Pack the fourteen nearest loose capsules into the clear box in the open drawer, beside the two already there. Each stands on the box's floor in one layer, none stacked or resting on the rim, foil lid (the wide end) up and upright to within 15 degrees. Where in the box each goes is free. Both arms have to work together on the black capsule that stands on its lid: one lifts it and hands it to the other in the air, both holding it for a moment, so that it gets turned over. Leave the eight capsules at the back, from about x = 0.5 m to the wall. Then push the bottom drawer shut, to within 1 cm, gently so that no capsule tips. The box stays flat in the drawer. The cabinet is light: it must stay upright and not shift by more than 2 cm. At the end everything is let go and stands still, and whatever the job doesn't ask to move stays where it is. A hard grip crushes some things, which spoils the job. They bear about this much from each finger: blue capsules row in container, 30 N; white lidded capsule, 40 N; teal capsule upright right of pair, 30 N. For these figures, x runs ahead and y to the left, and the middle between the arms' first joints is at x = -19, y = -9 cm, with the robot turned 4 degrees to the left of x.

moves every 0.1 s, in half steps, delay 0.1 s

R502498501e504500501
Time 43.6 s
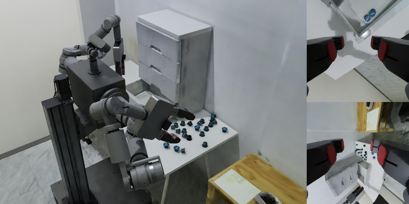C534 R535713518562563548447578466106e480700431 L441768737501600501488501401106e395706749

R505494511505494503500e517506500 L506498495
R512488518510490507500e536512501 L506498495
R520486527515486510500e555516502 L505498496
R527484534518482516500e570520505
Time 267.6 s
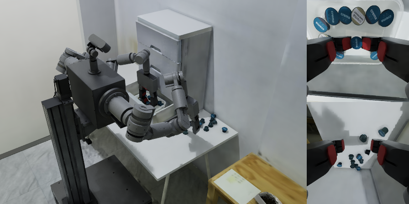C534 R560802632516595527426493567106e539739547 L494814709504600506562502422003e428730718

R489490492531430490500e514574377
R487492494535430485500e498574371
R487498494536434484500
R489500495536438481500
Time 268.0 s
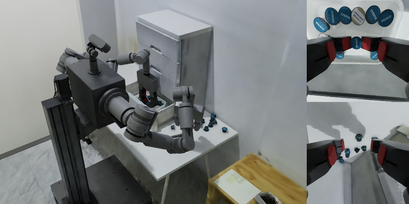C534 R558801631503584554402491519106e541751524 L494814709504600506562502422003e428730718

R490514500528456485500
R491524506521470488500
R495524507512484494500
R498522506
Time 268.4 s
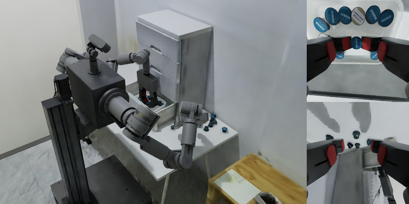C534 R555804632494575566400499493106e537758508 L494814709504600506562502422003e428730718

R499512504
hold
hold
hold
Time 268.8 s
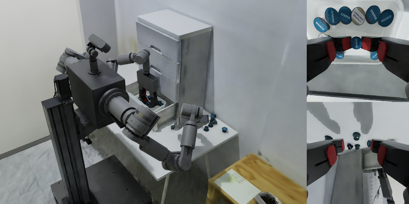C534 R556805632495575566400499494106e536759507 L494814709504600506562502422003e428730718

L498500499500504500500
L496500499500506500500
L487500498500516500500
L481500496502524501500
L478500497502526501500
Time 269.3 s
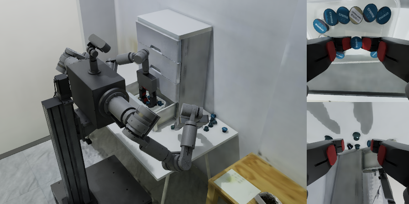C534 R556805632495575566400499494106e535759507 L492814708505600505554502416003e427731719

L479500495502526501500
L485502497502518501500e494514498
L491502499500512500500e497514493
L494500501500506500514
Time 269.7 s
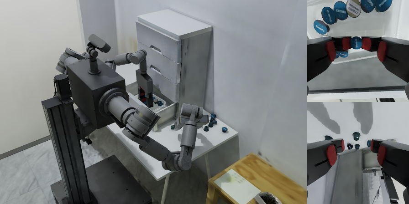C534 R556805632495575566400499494106e535759507 L488814708505600506542503409003e425732720

L497500500500502500506
L500500500500500500504
L500500500500500500495
L500498500500500500516
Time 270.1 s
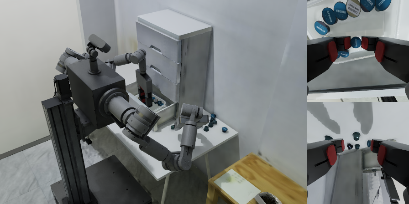C534 R556805632495575566400499494106e535759507 L488814708505600505541503409010e425733720

L500498500500500500524
Le504506491
Le504506491
L500500500500500500515
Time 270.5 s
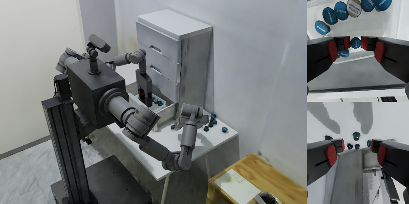C534 R556805632495575566400499494106e535759507 L488814708505600506541503409034e425734720

hold
L500500500500500500510
hold
L500500500500500500509
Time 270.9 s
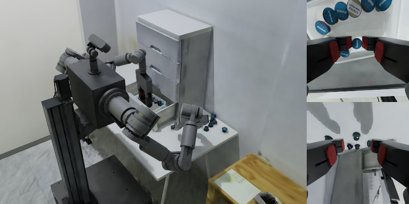C534 R556805632495575566400499494106e535759507 L488814708505600505541503409030e425734720

hold
L500500500500500500508
hold
L500500500500500500506
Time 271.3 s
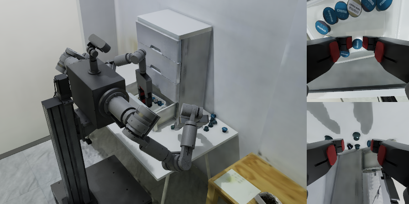C534 R556805632495575566400499494106e535759507 L488814708505600505541503409022e425734719

L500500500500500500505
L500500500500500500507
L500500500500500500510
L500500500500500500506
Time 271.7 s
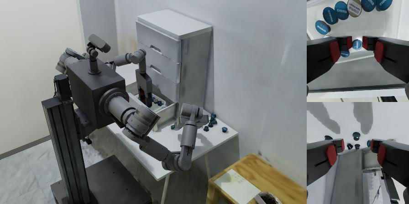C534 R556805632495575566400499494106e535759507 L488814708505600506541503409025e425734719

L500500500500500500512
hold
L500500500500500500509
hold
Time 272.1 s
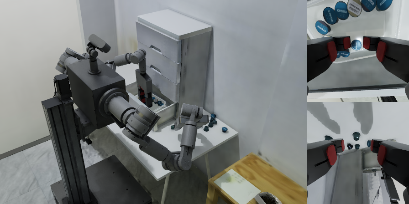C534 R556805632495575566400499494106e535759507 L488813708505600505541503409031e425734719

L500500500500500500507
L500500500500500500508
L500500500500500500507
L500500500500500500515
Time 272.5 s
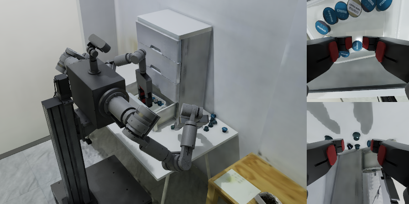C534 R556805632495575566400499494106e535759507 L488814708505600505541503409031e425734719

L500500500500500500506
L500500500500500500512
hold
L500500500500500500510
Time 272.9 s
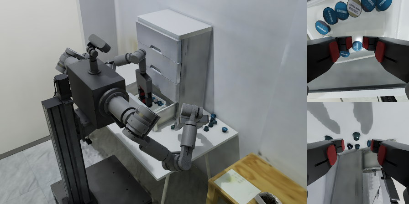C534 R556805632495575566400499494106e535759507 L488813708505600505541503409030e425734719

hold
L500500500500500500507
hold
L500500500500500500506
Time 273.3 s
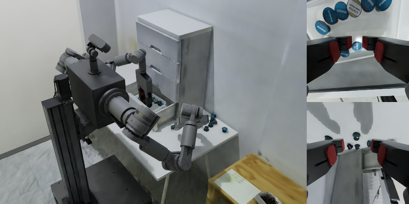C534 R556805632495575566400499494106e535759507 L488813708505600505541503409021e425734719

L500500500500500500517
L500500500500500500507
L500500500500500500511
hold
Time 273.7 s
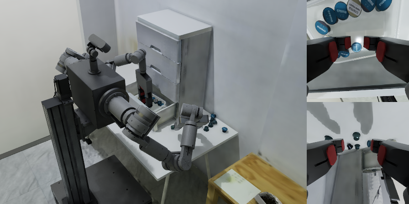C534 R556805632495575566400499494106e535759507 L488813708505600505541503409030e425734719

L500500500500500500508
hold
L500500500500500500507
L500500500500500500515
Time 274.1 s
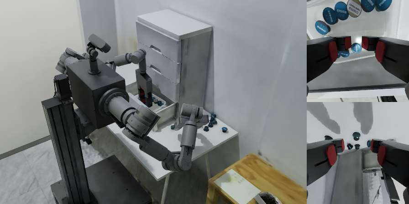C534 R556805632495575566400499494106e535759507 L488813708505600505541503409029e425734719

L500500500500500500509
L500500500500500500514
hold
hold
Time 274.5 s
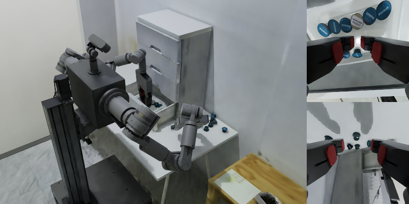C534 R556805632495575566400499494106e535759507 L488813708505600505541503409016e425734719

L500500500500500500513
L500500500500500500507
hold
L500500500500500500511
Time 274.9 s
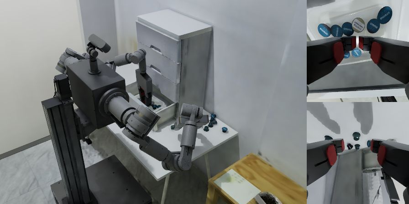C534 R556805632495575566400499494106e535759507 L488813708505600505541503409029e425734719

L500500500500500500508
hold
L500500500500500500511
L500500500500500500510
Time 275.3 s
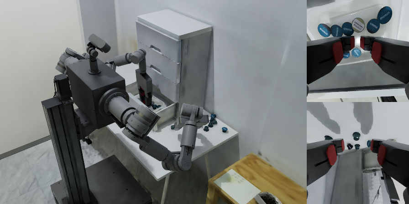C534 R556805632495575566400499494106e535759507 L488813708505600505541503409031e425734719

hold
L500500500500500500510
L500500500500500500510
hold
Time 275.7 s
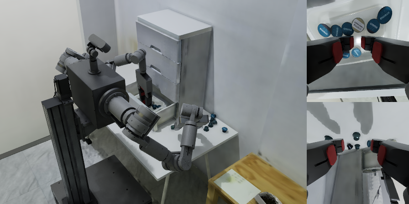C534 R556805632495575566400499494106e535759507 L488813708505600505541503409020e425734719

L500500500500500500506
L500500500500500500512
L500500500500500500495
L500500500500500500507
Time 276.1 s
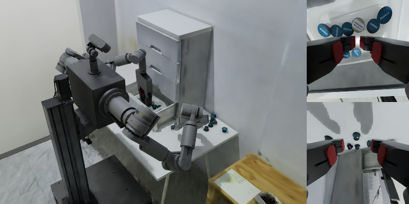C534 R556805632495575566400499494106e535759507 L488813708505600505541503409017e425734719

L500500500500500500519
hold
L500500500500500500505
L500500500500500500521
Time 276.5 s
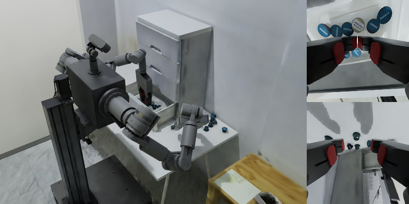C534 R556805632495575566400499494106e535759507 L488813708505600505541503409034e425734719

hold
L500500500500500500505
L500500500500500500522
L500500500500500500495
